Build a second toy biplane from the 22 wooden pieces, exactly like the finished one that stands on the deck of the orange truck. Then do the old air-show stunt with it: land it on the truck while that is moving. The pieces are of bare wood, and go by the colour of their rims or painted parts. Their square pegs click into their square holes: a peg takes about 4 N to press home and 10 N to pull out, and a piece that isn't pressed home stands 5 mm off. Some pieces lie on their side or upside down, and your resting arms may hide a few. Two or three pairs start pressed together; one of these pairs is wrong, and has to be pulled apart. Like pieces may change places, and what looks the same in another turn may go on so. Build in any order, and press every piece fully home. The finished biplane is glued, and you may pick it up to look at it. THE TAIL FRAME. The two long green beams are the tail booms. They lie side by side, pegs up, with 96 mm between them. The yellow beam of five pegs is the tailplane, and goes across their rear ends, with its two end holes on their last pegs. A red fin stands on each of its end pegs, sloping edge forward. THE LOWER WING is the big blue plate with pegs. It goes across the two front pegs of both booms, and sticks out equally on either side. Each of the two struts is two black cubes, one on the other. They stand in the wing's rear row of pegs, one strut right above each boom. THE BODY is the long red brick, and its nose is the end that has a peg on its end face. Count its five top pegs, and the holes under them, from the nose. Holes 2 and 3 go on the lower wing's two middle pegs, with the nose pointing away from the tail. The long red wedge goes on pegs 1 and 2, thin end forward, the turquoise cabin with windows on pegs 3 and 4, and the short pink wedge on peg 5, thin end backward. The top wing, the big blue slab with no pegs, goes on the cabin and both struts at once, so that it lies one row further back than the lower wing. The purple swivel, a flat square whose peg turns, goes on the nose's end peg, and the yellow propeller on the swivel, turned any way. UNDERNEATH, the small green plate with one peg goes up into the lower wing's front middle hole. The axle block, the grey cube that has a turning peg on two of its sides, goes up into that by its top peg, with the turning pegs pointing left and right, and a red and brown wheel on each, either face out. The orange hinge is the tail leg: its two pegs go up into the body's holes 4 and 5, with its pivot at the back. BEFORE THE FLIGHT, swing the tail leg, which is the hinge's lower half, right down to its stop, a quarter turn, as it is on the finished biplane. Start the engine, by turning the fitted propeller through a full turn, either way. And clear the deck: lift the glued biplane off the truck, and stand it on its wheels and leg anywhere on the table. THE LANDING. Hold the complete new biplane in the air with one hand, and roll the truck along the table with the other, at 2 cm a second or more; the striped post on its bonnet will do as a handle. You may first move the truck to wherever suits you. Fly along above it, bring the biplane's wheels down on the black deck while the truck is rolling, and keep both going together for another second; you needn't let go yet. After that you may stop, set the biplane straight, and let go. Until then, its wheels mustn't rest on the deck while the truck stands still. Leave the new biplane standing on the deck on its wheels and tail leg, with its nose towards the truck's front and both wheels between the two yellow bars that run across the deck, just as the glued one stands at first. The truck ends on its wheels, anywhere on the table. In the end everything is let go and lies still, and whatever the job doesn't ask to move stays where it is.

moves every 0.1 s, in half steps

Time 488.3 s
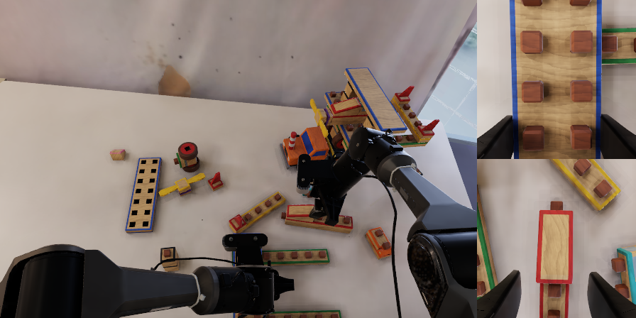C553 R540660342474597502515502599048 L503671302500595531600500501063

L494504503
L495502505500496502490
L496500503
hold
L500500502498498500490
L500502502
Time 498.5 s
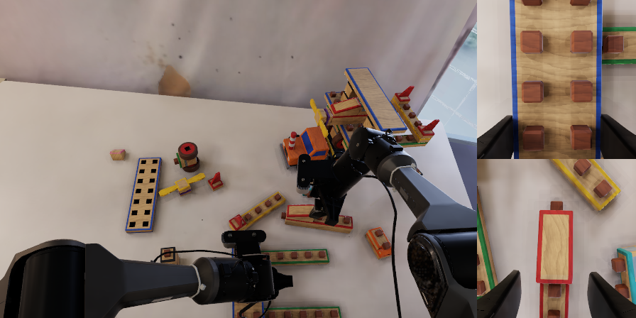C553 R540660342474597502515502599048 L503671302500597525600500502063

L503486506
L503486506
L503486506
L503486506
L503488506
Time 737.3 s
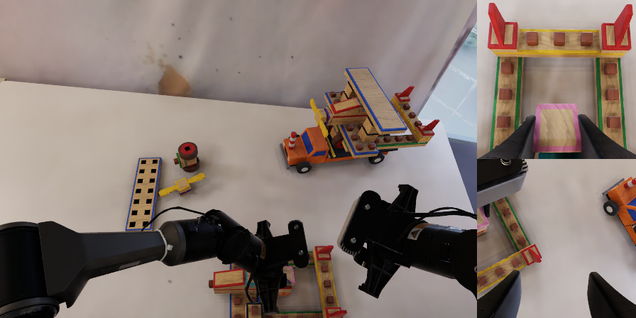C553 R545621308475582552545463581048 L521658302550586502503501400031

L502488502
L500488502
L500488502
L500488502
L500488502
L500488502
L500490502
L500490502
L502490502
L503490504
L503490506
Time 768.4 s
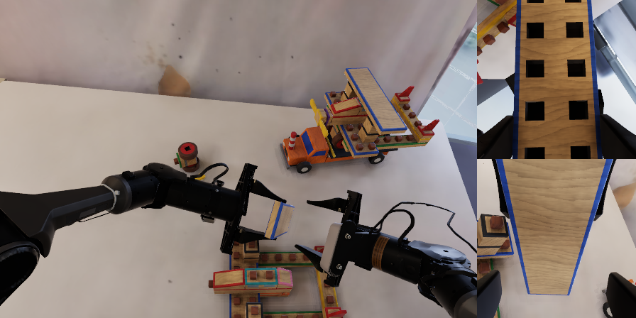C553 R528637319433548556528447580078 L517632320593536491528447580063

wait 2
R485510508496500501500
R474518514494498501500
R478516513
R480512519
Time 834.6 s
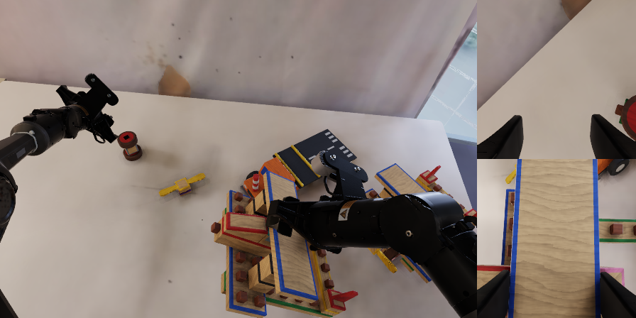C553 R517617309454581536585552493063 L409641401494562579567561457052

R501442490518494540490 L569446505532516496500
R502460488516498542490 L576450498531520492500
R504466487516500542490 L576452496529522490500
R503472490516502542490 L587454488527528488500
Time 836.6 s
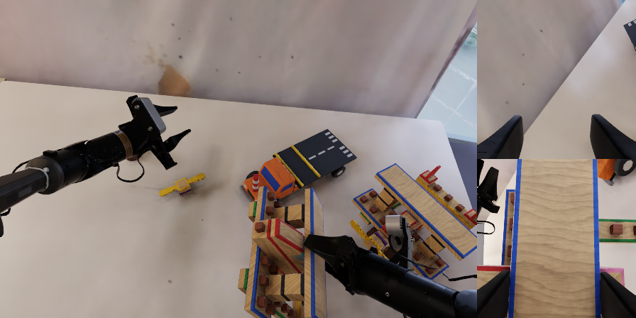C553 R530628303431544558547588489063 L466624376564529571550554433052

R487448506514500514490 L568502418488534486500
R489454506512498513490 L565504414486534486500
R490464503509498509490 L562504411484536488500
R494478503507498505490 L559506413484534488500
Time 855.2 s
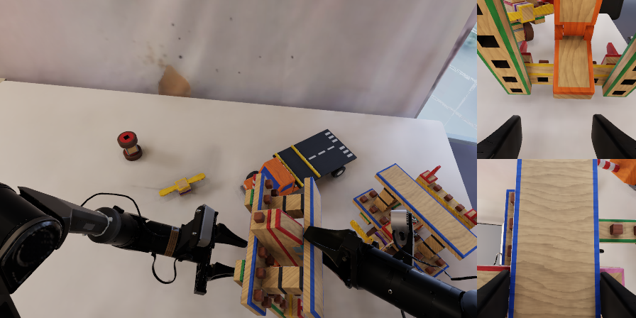C553 R528621304429536560541591494063 L501655310593535492492500400054

L504426570508474471500
L512432561508476473500
L515430569512474472500
L517424576514472470500
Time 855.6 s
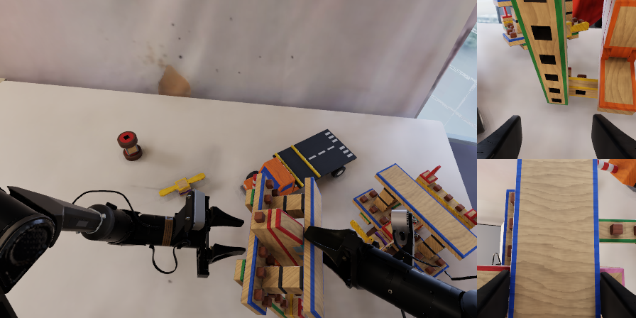C553 R528621304429536560541591494063 L500650320596529507507502400054

L516428571514476472500
L514426575514472470500
L511424579514470470500
L511432567515476474500
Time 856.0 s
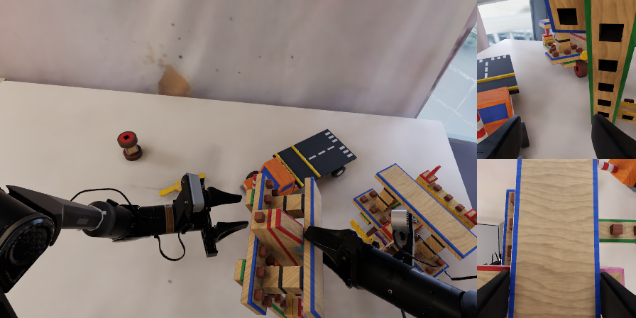C553 R528621304429536560541591494063 L501645330595521522522506403054

L508432570515474474500
L504432574515470474500
L504440562513474476500
L497438567513472474500
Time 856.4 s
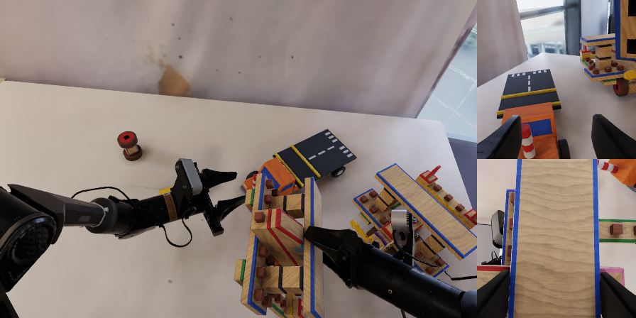C553 R528621304429536560541591494063 L499639342591513539538508408054

L494438572513470474500
L496442559513476476500
L490440562513472476500
L485440567513468476500
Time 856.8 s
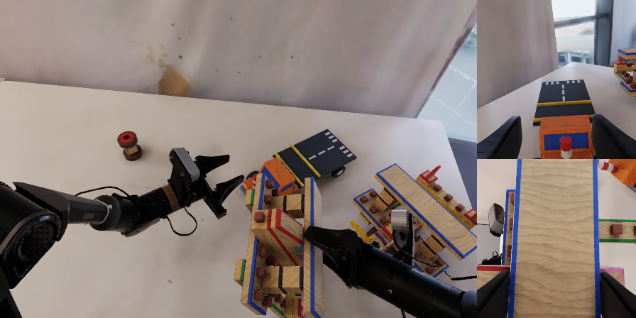C553 R528621304429536560541591494063 L496636353583506556555508417054

L489446554513474478500
L482448559511470478500
L474450564511466478500
L483454551512474482500
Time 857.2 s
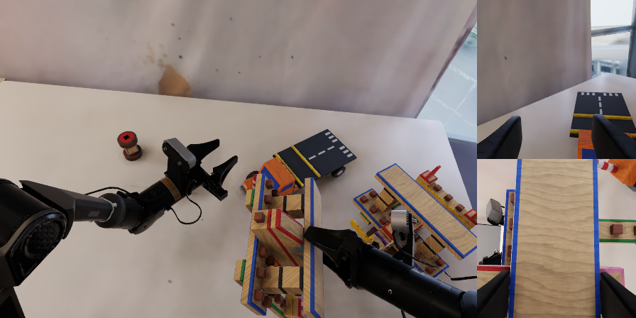C553 R528621304429536560541591494063 L491633363572501570569506428054

L473458554512470482500
L466462559510464483500
L476464546510472485500
L466470547508468485500
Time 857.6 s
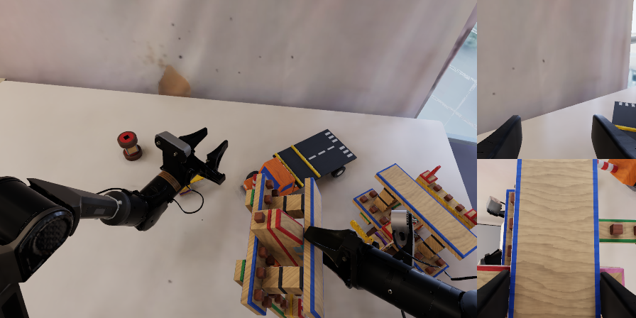C553 R528621304429536560541591494063 L485632372558498581581503442054

L458476550508464485500
L445484556506458485500
L437488559504454485500
L435496553504452485500
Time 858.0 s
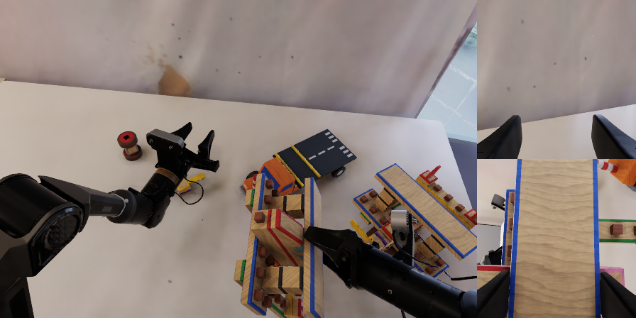C553 R528621304429536560541591494063 L475635380539498592592499461054

L434502547502452488500
L456494530505468489500
L455498524503468492500
L451504523501464492500
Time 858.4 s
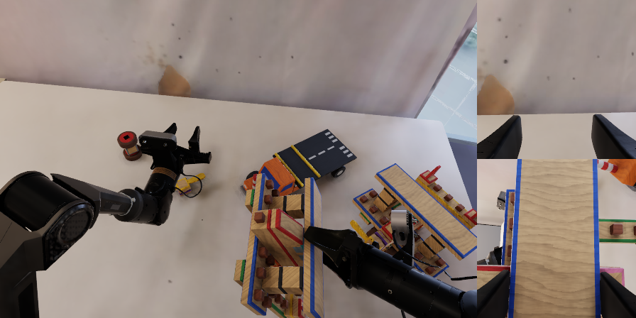C553 R528621304429536560541591494063 L467639385522501598598496478054

L462498519503470494500
L456508516501468494500
L449518513499464494500
L465510511501472496500
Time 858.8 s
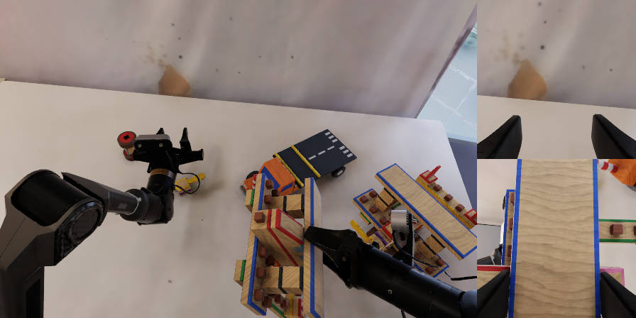C553 R528621304429536560541591494063 L456645387501507600600495499054

L456516506499468496500
L450520505497466496500
L464512503499472496500
L457520498497468496500
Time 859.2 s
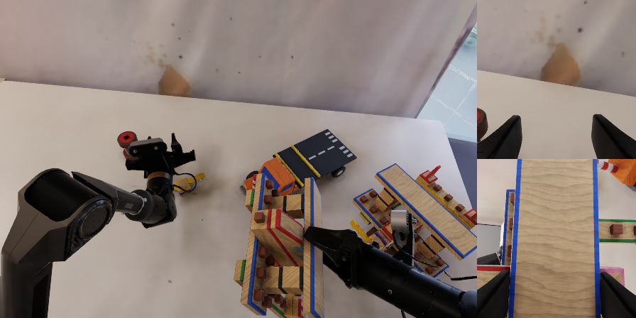C553 R528621304429536560541591494063 L448652387485513598599495516054

L455526494495466497500
L467518494498472498500
L460524489496468499500
L460528487496468499500
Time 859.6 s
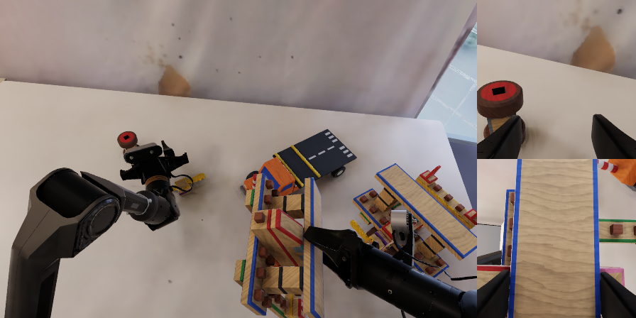C553 R528621304429536560541591494063 L440659386470520593595496532054

L468522488498472500500
L468520488498474500500
L475512491498476500500
L477508493500480500500
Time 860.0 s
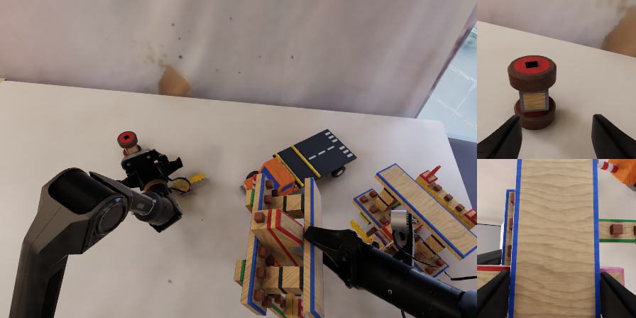C553 R528621304429536560541591494063 L434666383458525587590499544054

L481504495502482500500
L490498497504486499500
L493494505504490501500
L493490509506492501500
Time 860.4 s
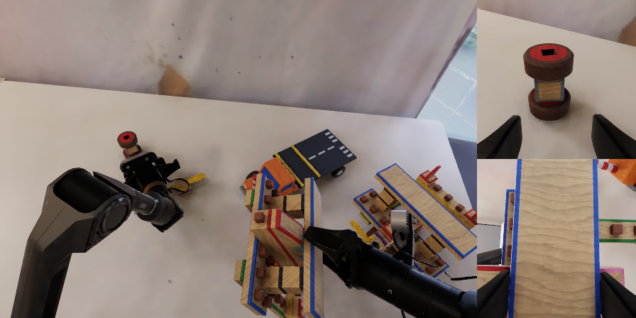C553 R528621304429536560541591494063 L431668382453528584587499549054

L494490513506494501500
L490490514506494501500
L488490514506492501500
L488490514506492501500
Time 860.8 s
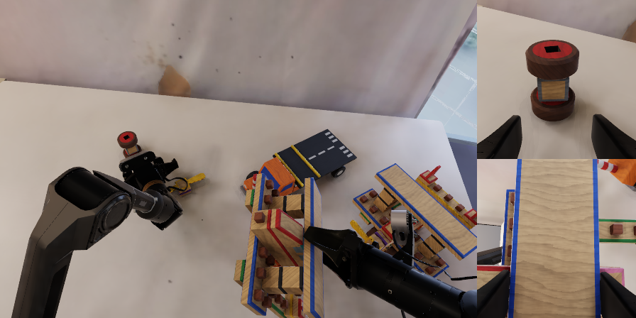C553 R528621304429536560541591494063 L430670383452529583586500551054

L493488511506494501500
L497484508506496501500
L501482506508496503500
L501482506508496503500
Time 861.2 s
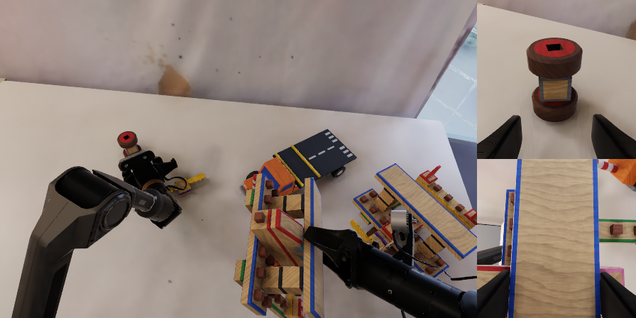C553 R528621304429536560541591494063 L429671384451529582586500551054

L501480506508496503500
L501478506508496501500
L501480504508496503500
L500486502506496501500
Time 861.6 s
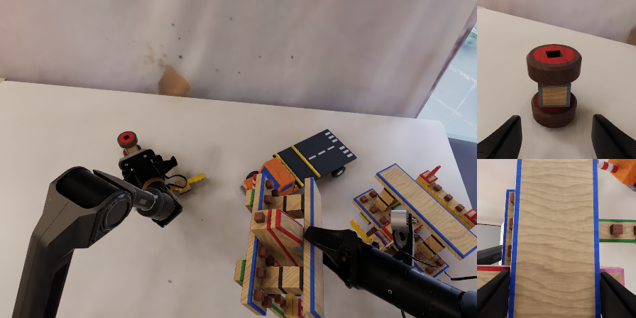C553 R528621304429536560541591494063 L429669385450527582585499552054

L500490500
hold
hold
hold
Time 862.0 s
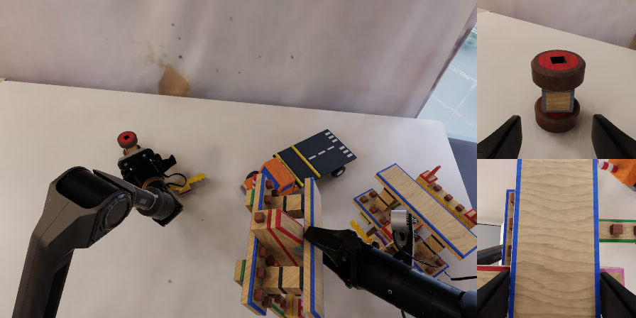C553 R528621304429536560541591494063 L428668385449526582584499554054

hold
L494502517
L486504532500502502500
L488504530
L482510531
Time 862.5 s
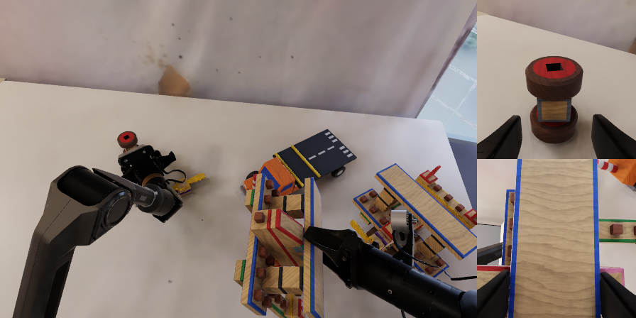C553 R528621304429536560541591494063 L427668388448525582584499554054

L484512528
L484512528
L485512526
L489510524
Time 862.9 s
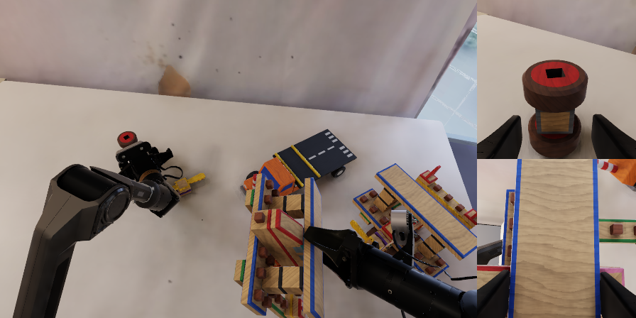C553 R528621304429536560541591494063 L424669392448525582584499554054

L491510521
L491510519
L489510520
L490510517
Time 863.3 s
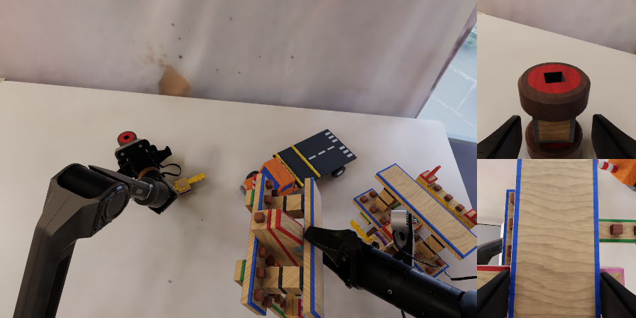C553 R528621304429536560541591494063 L423670394448525582584499554054

L494508513
L497506508
L499506506
L499504506
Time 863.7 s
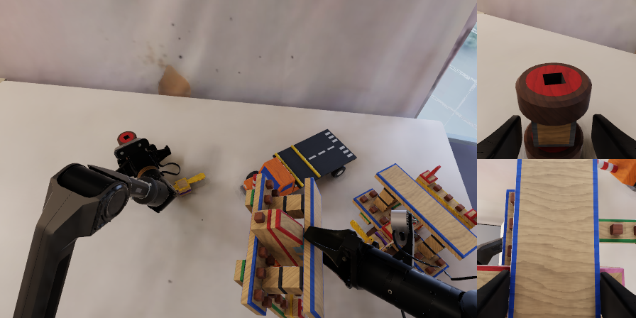C553 R528621304429536560541591494063 L423671395449525582585499553054

L499504504
L498502502
hold
hold
